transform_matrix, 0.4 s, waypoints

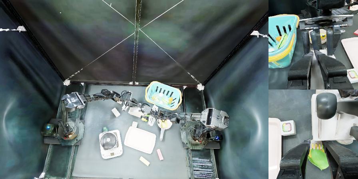R 130 -85 77, 21 63 -75, 95 -32 -1, 21. L 184 -43 145, -27 -93 -23, -96 29 -5, 2. Camera -212 12 1258, 43 -1 -90, 3 -100 3
right matrix: 0.243 0.947 0.209 0.130 0.707 -0.320 0.630 -0.085 0.664 -0.006 -0.748 0.077; gripper: 0.021
left matrix: -0.110 -0.955 -0.274 0.184 -0.207 0.292 -0.934 -0.043 0.972 -0.046 -0.230 0.145; gripper: 0.002

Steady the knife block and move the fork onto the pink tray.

right matrix: 0.242 0.947 0.209 0.127 0.710 -0.320 0.628 -0.096 0.662 -0.003 -0.750 0.090; gripper: 0.014
left matrix: -0.106 -0.951 -0.289 0.177 -0.266 0.307 -0.914 -0.035 0.958 -0.020 -0.285 0.117
